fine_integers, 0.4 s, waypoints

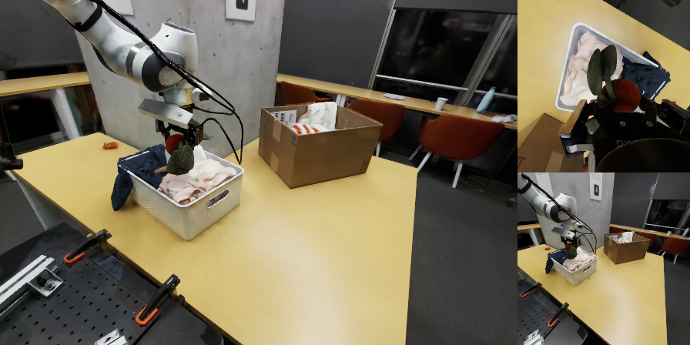R 633 140 271, 6 21 -97, -34 92 18, 78. Camera 170 -429 624, 74 42 -53, 53 -84 7
63325,13951,27074,-5101,29836,3070,7764

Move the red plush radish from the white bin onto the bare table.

61913,-2715,28370,-49,31486,5106,3737
